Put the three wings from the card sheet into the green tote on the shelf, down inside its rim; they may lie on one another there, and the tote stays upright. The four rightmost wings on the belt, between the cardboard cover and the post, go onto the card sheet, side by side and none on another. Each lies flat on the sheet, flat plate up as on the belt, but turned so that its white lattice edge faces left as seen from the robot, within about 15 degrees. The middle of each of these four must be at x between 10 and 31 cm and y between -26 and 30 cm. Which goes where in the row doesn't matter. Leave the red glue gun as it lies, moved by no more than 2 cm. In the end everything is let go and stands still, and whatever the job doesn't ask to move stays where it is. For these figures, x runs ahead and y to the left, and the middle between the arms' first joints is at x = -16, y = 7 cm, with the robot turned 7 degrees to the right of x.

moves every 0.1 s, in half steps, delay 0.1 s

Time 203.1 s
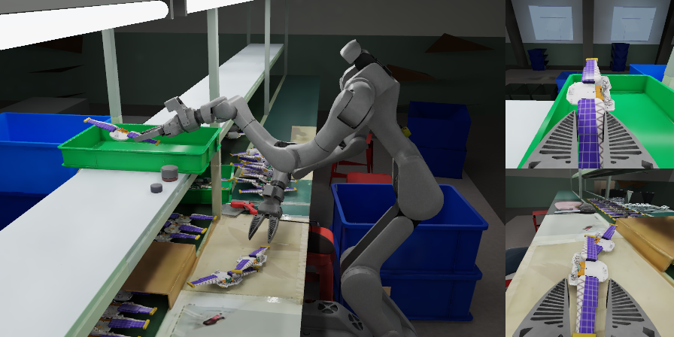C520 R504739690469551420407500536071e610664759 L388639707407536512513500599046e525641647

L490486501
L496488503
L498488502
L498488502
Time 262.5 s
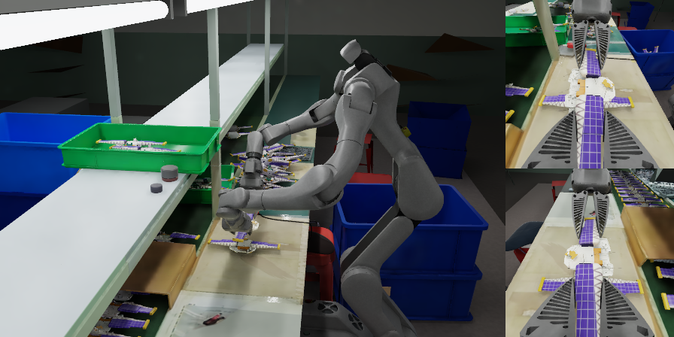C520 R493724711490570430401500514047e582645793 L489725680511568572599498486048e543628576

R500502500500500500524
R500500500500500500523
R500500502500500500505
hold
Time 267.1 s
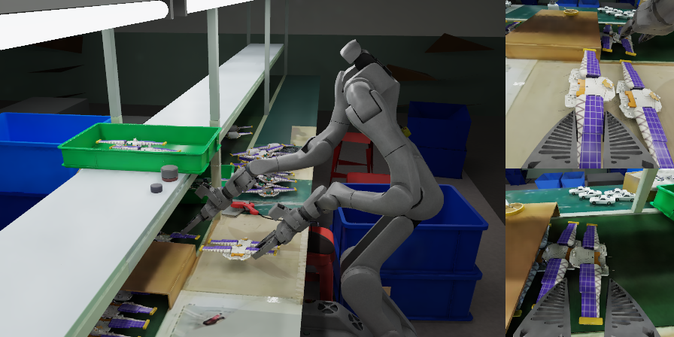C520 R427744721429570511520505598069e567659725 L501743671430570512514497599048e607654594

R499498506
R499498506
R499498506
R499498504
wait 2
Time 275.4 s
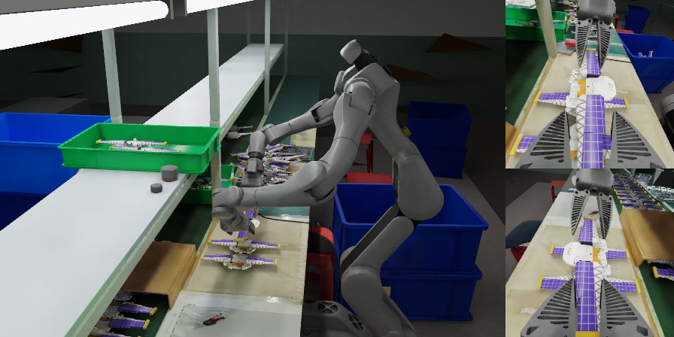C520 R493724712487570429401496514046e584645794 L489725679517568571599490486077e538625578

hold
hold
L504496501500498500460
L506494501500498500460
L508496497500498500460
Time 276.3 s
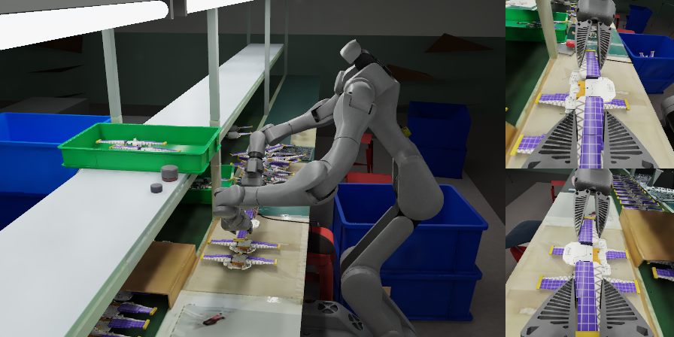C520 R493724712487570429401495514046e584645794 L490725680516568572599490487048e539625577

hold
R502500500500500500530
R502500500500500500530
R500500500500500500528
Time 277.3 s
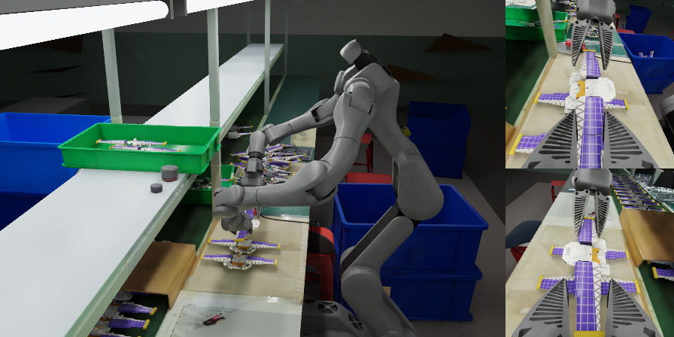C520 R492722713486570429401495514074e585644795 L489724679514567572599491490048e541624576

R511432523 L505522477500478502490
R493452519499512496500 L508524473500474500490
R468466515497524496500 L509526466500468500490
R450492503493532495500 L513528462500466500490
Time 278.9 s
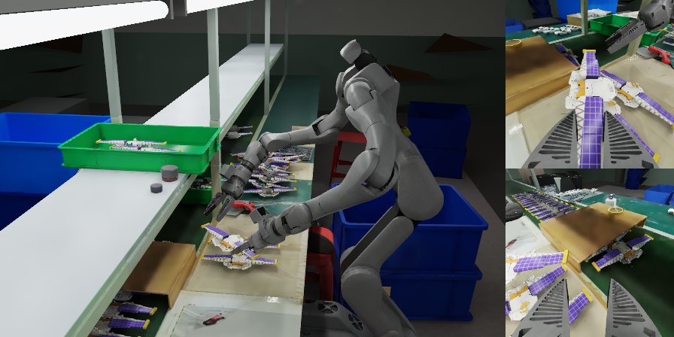C520 R453728712442563448440510579074e583659772 L490732654446565554570499572047e573614561

R439530480492534497500 L525508464500466498490
R438530478491534495500 L523508464500466498490e571528502
R440530476491534493500 L522508467500466498490e575536506
R440526476491536493500e468510401 L528518466499464496490
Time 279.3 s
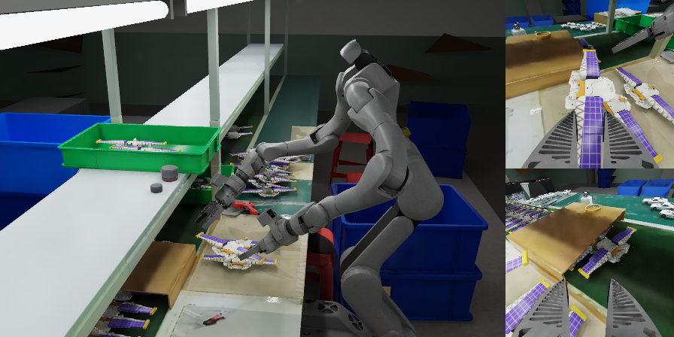C520 R441735711433563461461515591074e579663758 L492732647435565539550498586047e583617561

R442524476491536493500e468504401 L522516471498468498490
R466516476495522497500 L514510484498480498490
R467510482495518497500 L508512487498482498490
R462508491497522496500 L506516485498480498490
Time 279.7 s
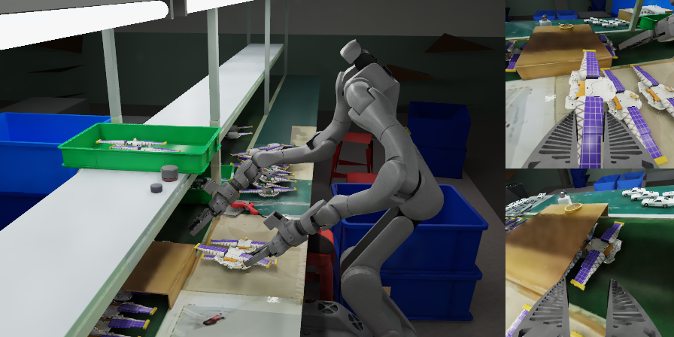C520 R433740708429565472480520596074e574664743 L495735642431567527535499594047e591623563

R462506487496522499500 L502514488500480498490
R472500486496514501500 L497506492500488500490
R477502493498512498500 L497510496498490498490
R477500497500512498500 L499516496497488496490
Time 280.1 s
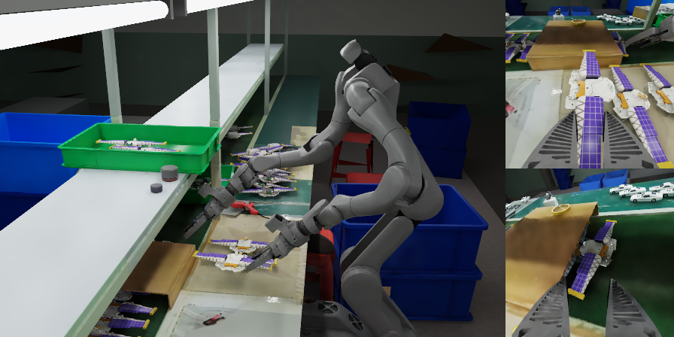C520 R428742707428566479492522597074e570662736 L496738641429568519525498597047e594628566

R479498493498512498500 L497514496498490498490
R481498495498510500500 L497512496500492498490
R483498496498508500500 L499512496498492498490
R484498498500508500500 L499512496498492498490
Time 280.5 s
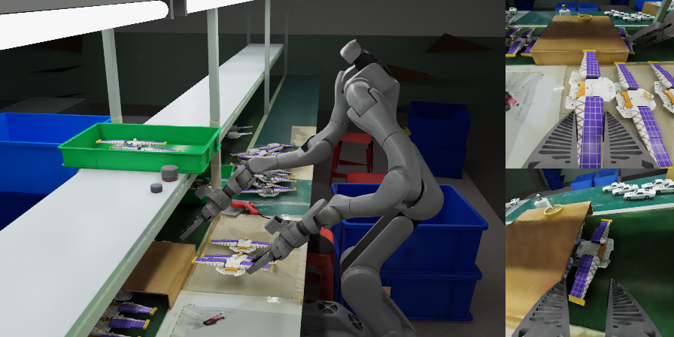C520 R426743706428567483498523597074e567660731 L496741641430569515519499598047e595632568

R484498498500508500500 L499512496500492498490
R483498496500508500500 L497510494498492498490
R488498500 L501508496
R492494499
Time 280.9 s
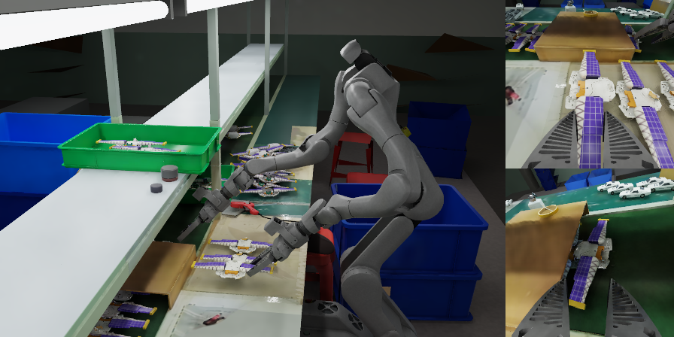C520 R424744705428568486503523597074e565659729 L496743640430570511515499599047e596635570

R494494503
R494494503
R494494503
R494494503
R494496501
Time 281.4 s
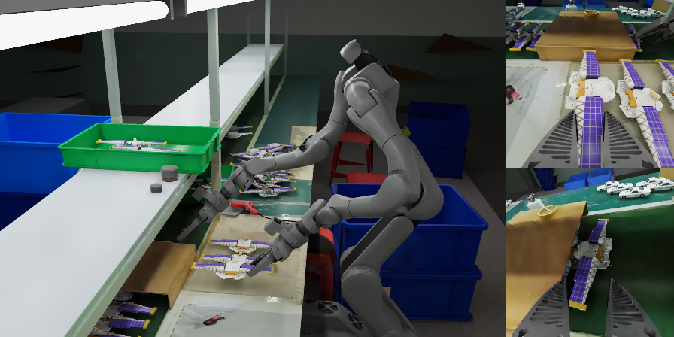C520 R424744705428568487503522597074e565659728 L496743640430571511514499599047e596635570

R496496501
hold
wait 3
R494518497 L500514500
R489530493 L500524500
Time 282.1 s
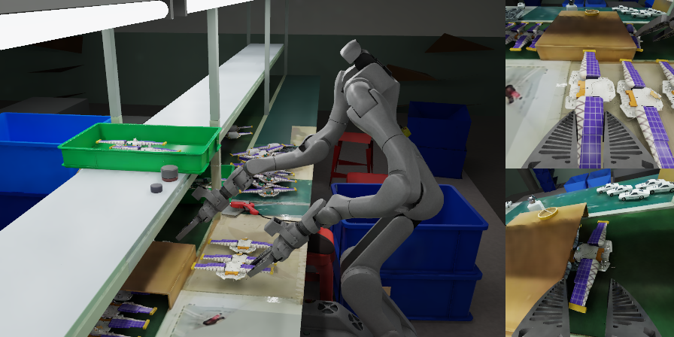C520 R423745706427568488504522597074e564658728 L496744640430571510514500599047e596636571

R486528488 L496524503502500502490
R486520486 L494518503
R488516488 L496514503
R490512489 L497510505
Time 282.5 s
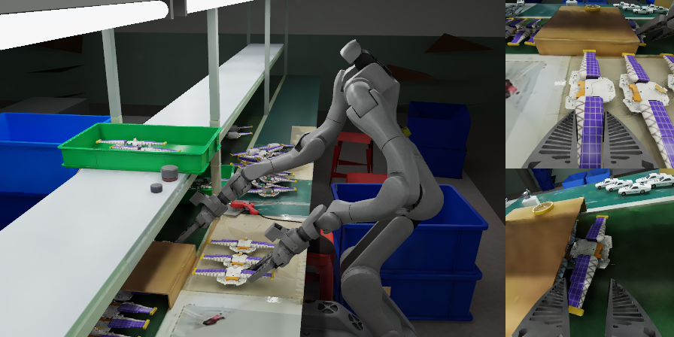C520 R421750705428568488504522597074e560656726 L496749639430571510514500599047e596638572

R492510489 L497508505
R495508491498500500500 L497506505
R495506491 L496506503
R495508491 L497506505
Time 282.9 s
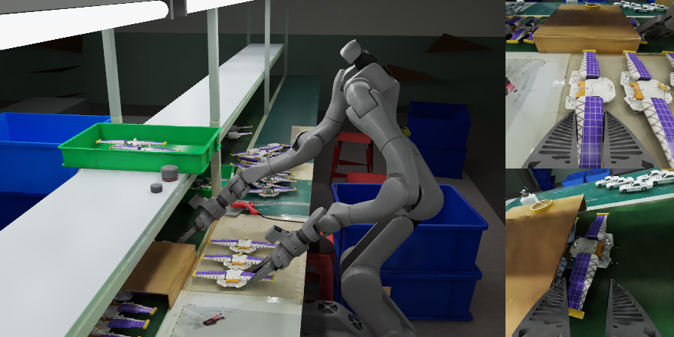C520 R420753704428568488505523597074e556653725 L496751639430571510514500599047e596639573

R493508491 L497506505
R495504493 L497504505
R495498495
R497498494
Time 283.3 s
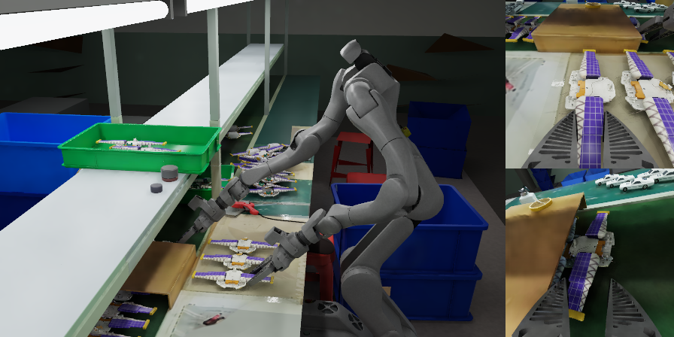C520 R419754704428568488505523597074e555652724 L496752639430570510514499599047e596640574

R499498494
R499498494
R499498494
R501500496
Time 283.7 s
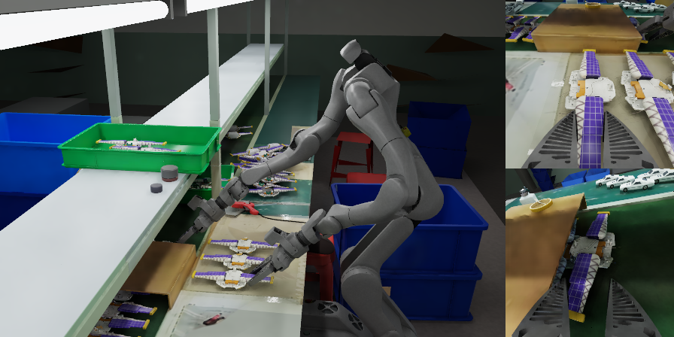C520 R419753704427568487505523597074e554652724 L496752640430570511514499599047e596640574

hold
R502500498500500500460 L500498500500500502528
R502502500500500500460 L500498500500500502528
R502502500500500500460 L502500500500500500526
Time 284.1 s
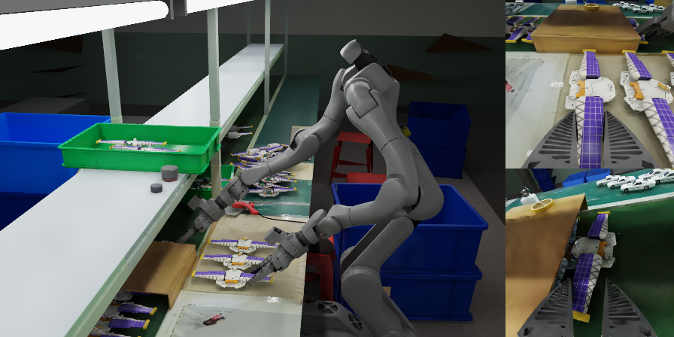C520 R419753703427567487504523597040e554652724 L495751640429570511514499599068e596640574

R502502500500500500461 L504502499500500500506
R502502500500500500461
R502502500500500500461
hold
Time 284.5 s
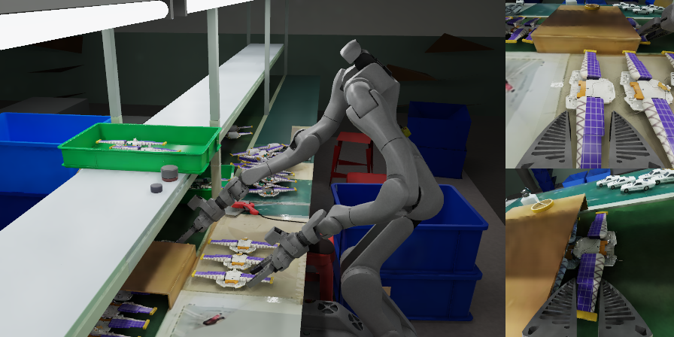C520 R419753703427567487504523597040e555652725 L496752640429570511514499599073e596639573

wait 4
R502494512 L508472499500500500506
R503488524 L518444498500500500506
R504488530 L525438492
R511462533 L521444505500510498500
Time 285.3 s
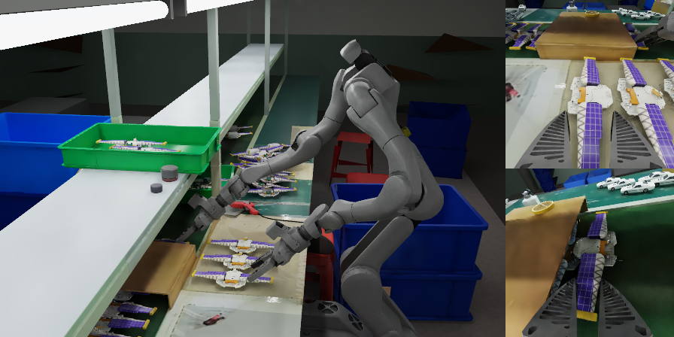C520 R419751706427567487503523597040e558655727 L497742640428569511514499599077e597634570

R517434536 L512444516500520500500
R531434532500492500490 L502454530500530502500
R544450528502482502490 L497466535502536500500
R554466525505472503490 L487474534502538500500
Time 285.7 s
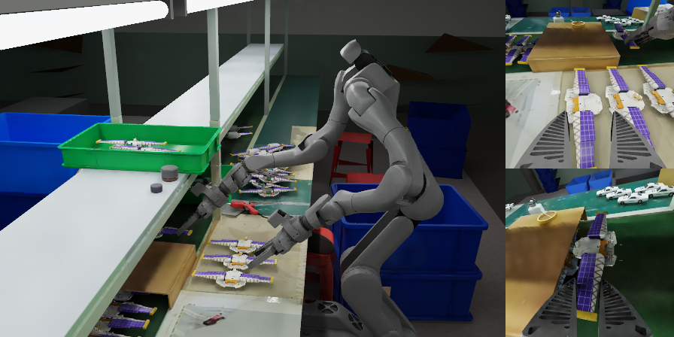C520 R424738711427566483497523597040e566660735 L497732645430567525532498595078e593624564

R559476520505466505490 L487480536500538502500e459460483
R561486518505464503490 L485486534498536502500e464470489
R559490518506464503490 L482488531498536502500
R559492516506462503490 L474484530499538504500
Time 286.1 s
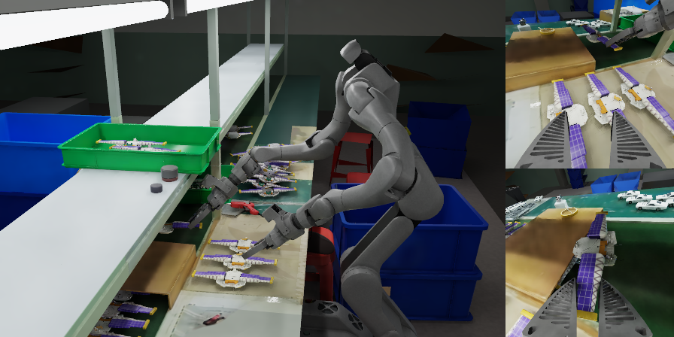C520 R435734712432565466472519594040e574663751 L495729653439567543556497583078e584616561

R559492516506462503490 L470482528499538504500
R555490521509464505490 L467478527499536504500e470490500
R553488517509464505490 L467474527499536504500e478498501
R555486515506464503490 L473478524500536502500
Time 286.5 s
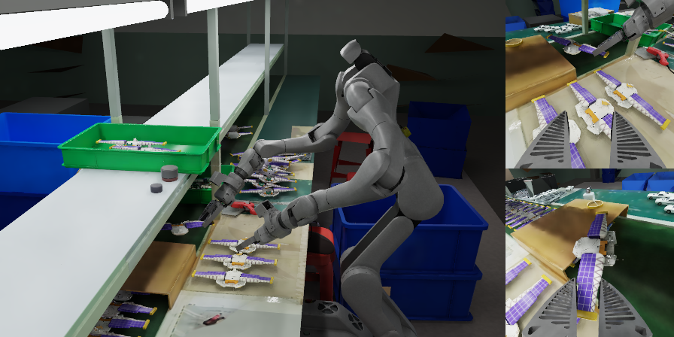C520 R449733712442565451447516584040e578661766 L492726659452566558576498565078e576613560

R551482517506464503490 L471476522501536504500
R549478517507464505490 L469470521499536506500e469506506
R549478517507464505490 L467464523499536506500e473514508
R551478515507464505490 L471466522499534504500
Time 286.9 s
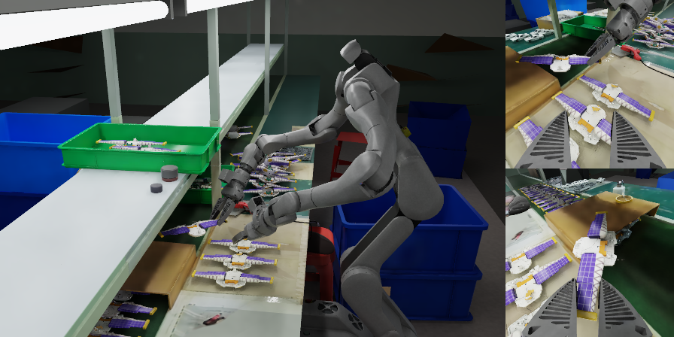C520 R462732713456567440427513567040e580656778 L490722664468565569591499542078e570614561

R551476515507462505490 L471464520499534504500
R550476513507462505490 L468460519499536506500
R549476515507464505490e496478529 L466456517499536506500e460522516
R551476515507464505490e497480525 L468454519499534506500e460526518
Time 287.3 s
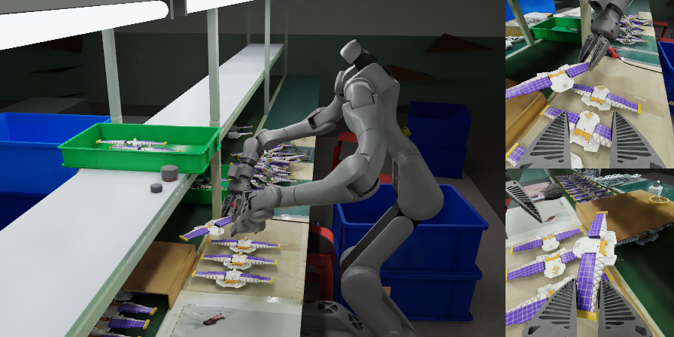C520 R475729715472569433412509546040e580651785 L489718668487566574599500517078e562617564

R554476511507464505490 L475458522499534506500
R554476513507462505490 L479466523499534506500
R554474513505462503490 L477468523499534506500
R550474513505464503490 L480490529499532504500
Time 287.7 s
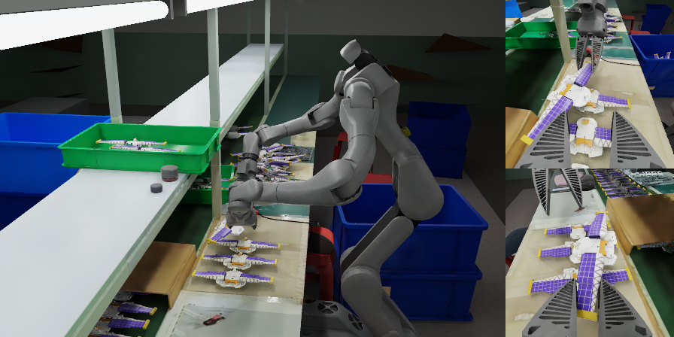C520 R489726716490571430402507521040e579647790 L490714671506568573600501492078e553622569

R544476514506466503490 L478506533499528504500
R524482511505478503490 L480500527501516504500
R499486504501492504490e486478518 L481504523503504504500e472496514
R492492503e488478518 L492522515e479494509
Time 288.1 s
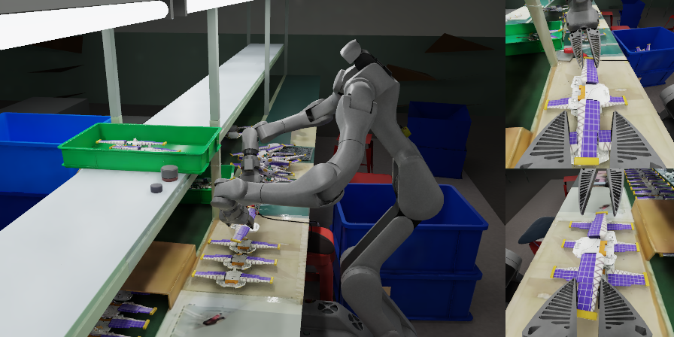C520 R498725717502573432400507505040e577644792 L489718676515569571598501478078e545626574

R481486507 L486520512
R482488502 L486514512
R490492499 L491514511
R490492497 L491510509
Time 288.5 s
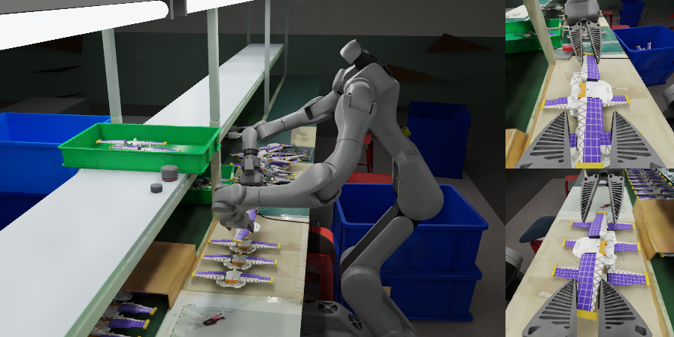C520 R496724718501573432400505505040e577642794 L489722678514568572598501479078e542626576

R492494499e491484511 L491508507e486492504
R496496501e492482513 L493506507e484488502
R491494507 L484500504
L486500504
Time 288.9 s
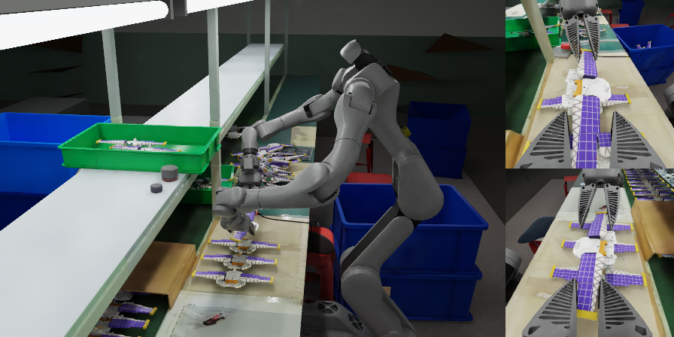C520 R495723719499573432400504505040e576641795 L489725679514569571598501479078e541627577

R504502497 L491502507
R504502497 L491502507
Re493488509 L490500503
Re493488509 L490496501
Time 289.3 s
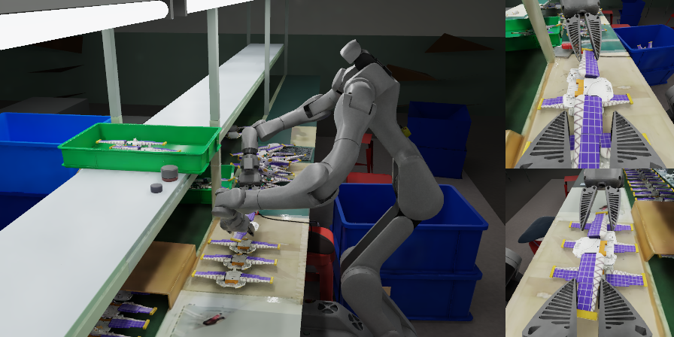C520 R496723718500573431400505505040e576640796 L489726679514568572598501479078e540627577

R493496505 L492496501
L492496501
L492496501
L494496501
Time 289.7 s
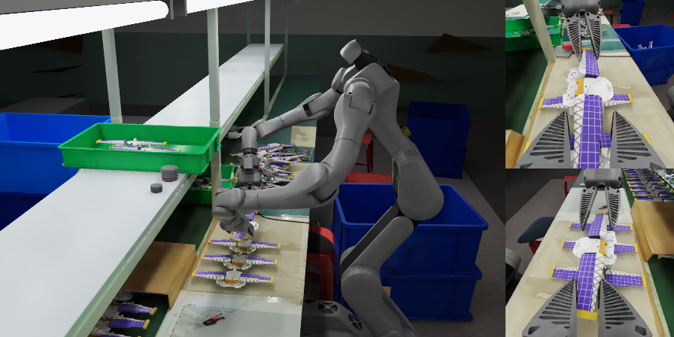C520 R495723718500573432400504505040e575639796 L488725680514568572598502479078e540627578

L496498501
hold
hold
hold
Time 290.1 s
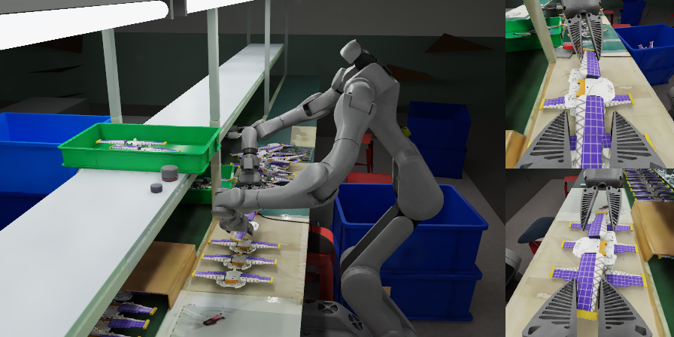C520 R495723718500573432400505505040e575639797 L488725680514568572598502479078e540627577

L502498500500500500460
L504498499500500500460
L504500499500500500460
L504502499500500500460
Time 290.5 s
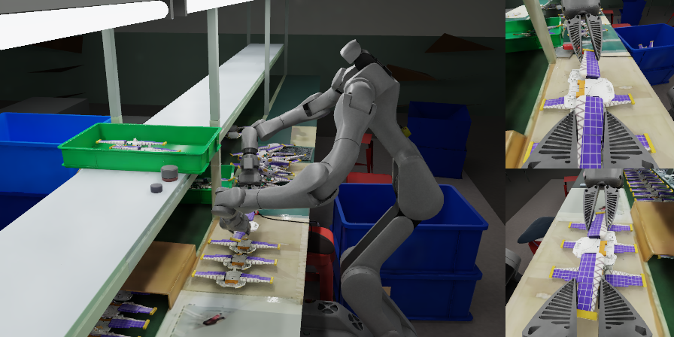C520 R495723718500573431400504505040e575639797 L488725680513568572598503479047e540627577

L504502499500500500460
L504500499500500500460
hold
hold
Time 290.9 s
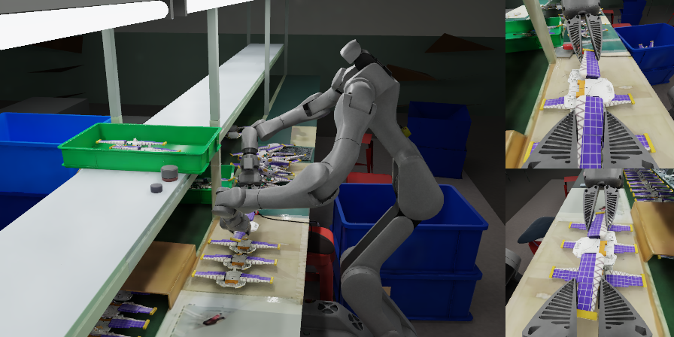C520 R495723718500573431400504505040e575639797 L488725680513568572598503479047e541626577

hold
R500500500500500500534
R500500500500500500534
R500500500500500500532
R500500500500500500507
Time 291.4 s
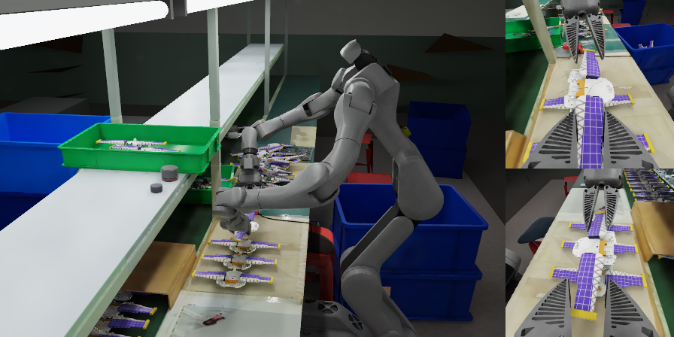C520 R495723718500573431400504505071e575639797 L488725680513568572598503479047e541627577

hold
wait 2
R497472510 L502508518502488500490
R497444521 L505518534504478499490
R493428525 L511524539506476497490
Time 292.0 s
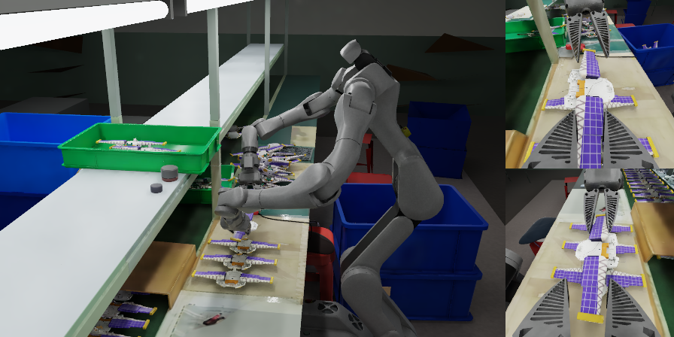C520 R495716720500573431400505505072e577636799 L488727684506567574599504489047e544628576

R491444536494510503500 L515524546508470497490
R484456547489518508500 L514524559508464499490
R490486556485526508500 L525526561508462497490
R494502555481528507500 L525524561508462497490
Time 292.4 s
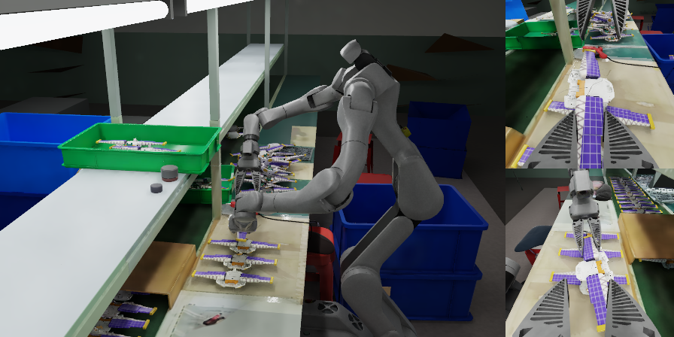C520 R491707727488567426401501516072e582631804 L489730693489564576599504511047e551633576

R500516557479530507500 L524522559508464497490
R500518555479530507500 L526520559508464497490
R505520548482524504500 L526516557508462497490
R506518542487522506500 L526514557507462495490e567564535
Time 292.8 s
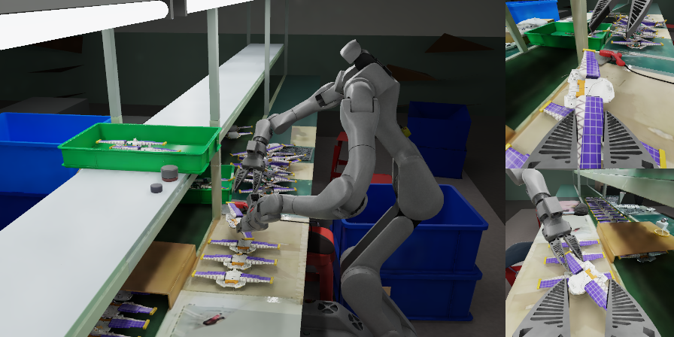C520 R489709737471555422406500535072e592629806 L491734704469561573593503536047e561642579

R502512530489516506500 L528512555505462495490e571566545
R507510521492512503500e527514492 L528512553503460495490
R503504508496506501500e519516491 L530510552503462495490
R518514496 L527508551505462495490
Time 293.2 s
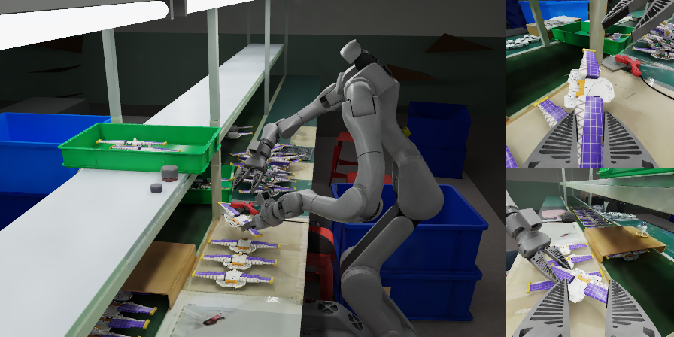C520 R488709742461549422410499544072e597630806 L495737713452560564580500560047e574653588

R512512496 L525506549503462495490
R506506499 L526510545501462494490
R504506499 L526510543501462494490
R502504500 L526510541501462492490
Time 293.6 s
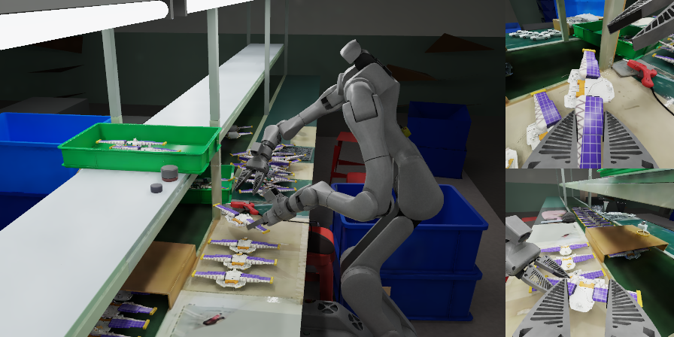C520 R489710742462549422410500544072e598631805 L499738721438561549561498579047e586662604

L528508541501460492490
Re507512493 L526506539499462492490
Re507514491 L518502528501478494490
R509508495 L513500522501480496490
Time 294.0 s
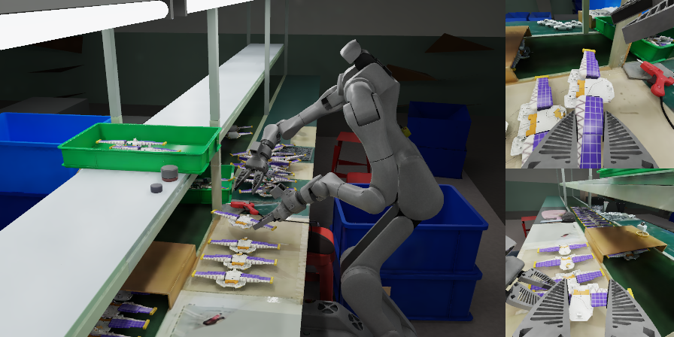C520 R489710742462549422410500543072e598631805 L504740728432565534541495591047e595665622

L512504516497476496490
R496496503 L517504524499478494490
R496496501 L508500515499486496490
L508498511499488496490e524492545
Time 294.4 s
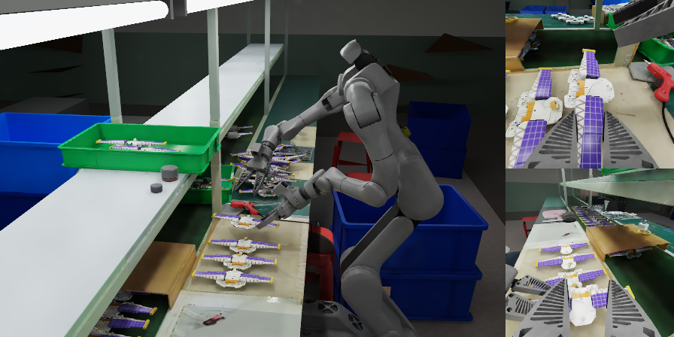C520 R489710742462549422410500544072e599632804 L506741730430567524529495596047e599665632

Re507514491 L507500509497488496490e524490545
Re507516491 L512502511499488496490
R508506497 L509500509500488498490
Re504504497 L505498505500492500490e499498518
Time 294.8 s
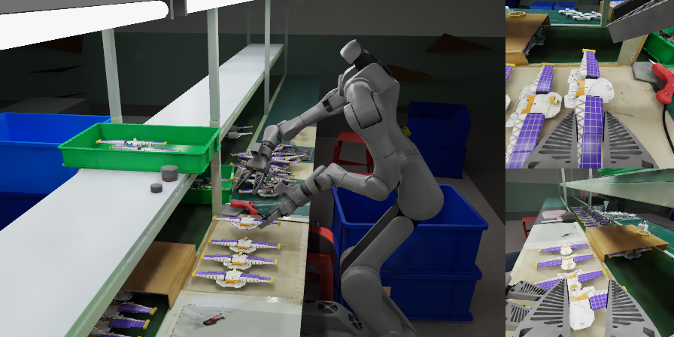C520 R490710742462549422410500543072e599634803 L508742731430569518521496598047e602664639

R498498502 L505498507500494498490
Re503506495 Le491500509
L501498508500494498490
Re501504496 L499498504e489500512
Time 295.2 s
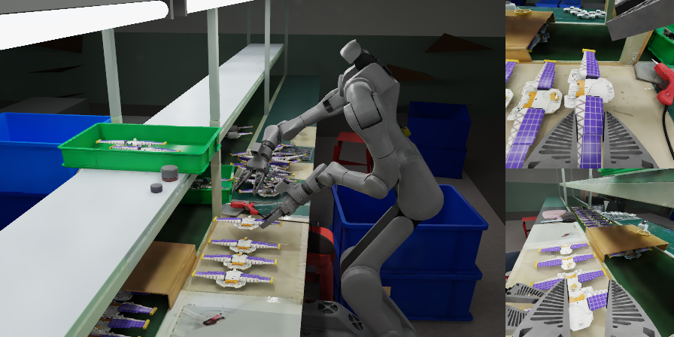C520 R489710742462549422410500543072e600634803 L509742732430570515517497598047e601663642

L501498508500494500490
L499498504
L499498504
L496496501
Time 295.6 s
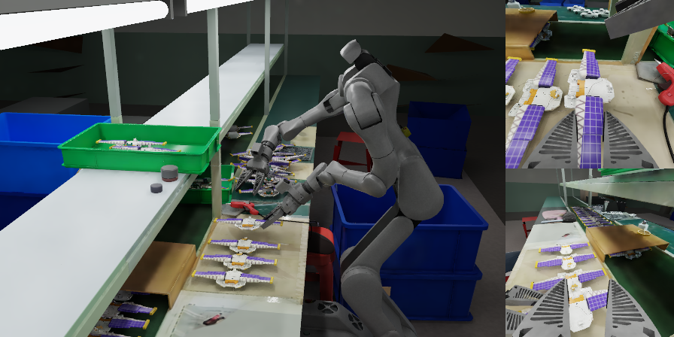C520 R489710742462549422410500543072e600635803 L509742732430570513515497599047e601663644

L496496501
L496498503
L498498502
hold
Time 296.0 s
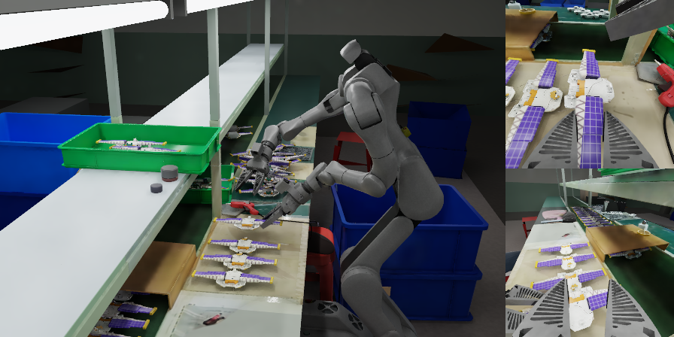C520 R489710742462549422410500543072e600635803 L509742733430570513515497599047e600663644

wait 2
L500514500
L500526500
L500530500502502500490
L500526502
